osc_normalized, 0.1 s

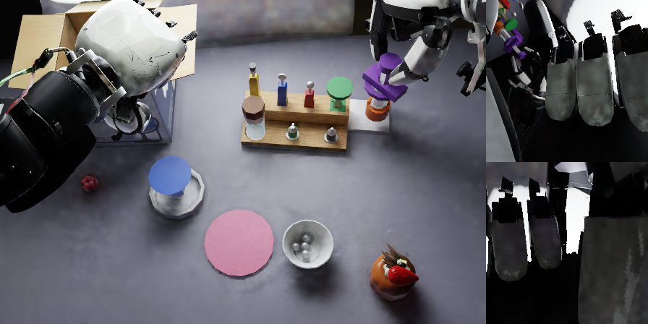R 580 -154 149, -29 66 -69, -92 -39 1, 26, tips 40 97 68, 43 45 73, 22 73 5, 37 71 -9, 48 71 -25. L 494 145 216, 0 -41 -91, 85 -48 22, 25, tips 44 -96 70, 44 -45 72, 22 -72 11, 34 -72 -3, 47 -70 -18. Camera 136 -7 712, 47 7 -88, 1 -100 -8

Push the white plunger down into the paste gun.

[-0.002, 0.001, -0.009, 0.000, 0.000, 0.000, 0.60, 0.000, 0.000, 0.000, 0.000, 0.000, 0.000, 0.000, 0.000, 0.000, 0.000, 0.000, 0.000, 0.000, 0.000, 0.000, -0.036, 0.045, -0.039, -0.018, 0.013, 0.034, 0.31, 0.000, 0.000, 0.000, 0.000, 0.000, 0.000, 0.000, 0.000, 0.000, 0.000, 0.000, 0.000, 0.000, 0.000, 0.000]
